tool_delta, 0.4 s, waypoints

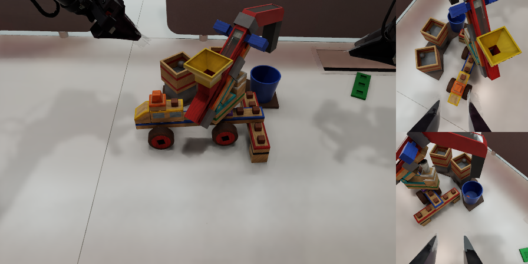R 269 302 466, -64 62 45, 58 2 81, 26. L -97 273 459, 59 75 29, 45 -1 -89, 29. Camera 533, 2 74 68, 100 -2 0

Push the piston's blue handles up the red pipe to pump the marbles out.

R500500500500500500501 L501500496502500498501
